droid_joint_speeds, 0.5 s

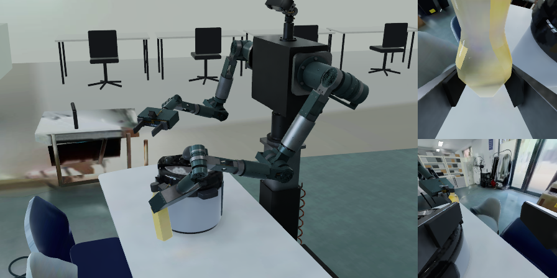R joints -81 73 75 -108 58 41 -35, 567 -109 339, 68 70 -22, 71 -70 0, 78. L joints -118 -97 82 -83 -35 93 62, 606 276 201, 27 -68 -68, -91 -42 6, 43. Camera 939 1680 966, -32 -88 -34, -94 34 0

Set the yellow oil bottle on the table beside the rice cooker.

[0.00, 0.00, 0.00, 0.00, 0.00, 0.00, 0.00, 0.03, -0.16, -0.01, 0.69, -0.08, 0.21, -0.28, -0.89, 1.00]
